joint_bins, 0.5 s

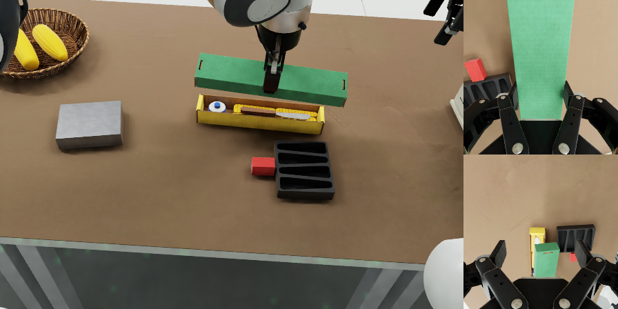R joints -5 -16 0 -121 12 103 86, 470 -373 276, 2 18 -98, -100 5 -1, 87. L joints -50 18 -2 -100 10 127 -137, 474 -100 147, 23 0 -97, 97 -11 23, 64. Camera -246 -17 721, 66 -1 -75, 3 -100 4

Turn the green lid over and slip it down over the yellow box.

126 128 133 133 102 123 137 255 127 134 129 124 130 136 126 71
